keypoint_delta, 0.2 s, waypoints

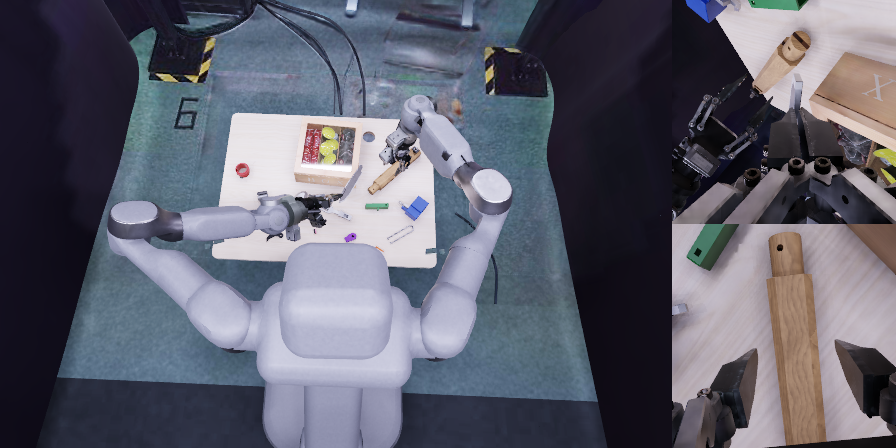R 200 1287 618, -13 98 -13, -68 0 73, 55. L 19 1226 492, 68 58 46, -73 59 34, 4. Camera 1374, 0 95 30, 100 0 0

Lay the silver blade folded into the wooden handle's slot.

R504504504497498492492498500 L514502490497498506491503510
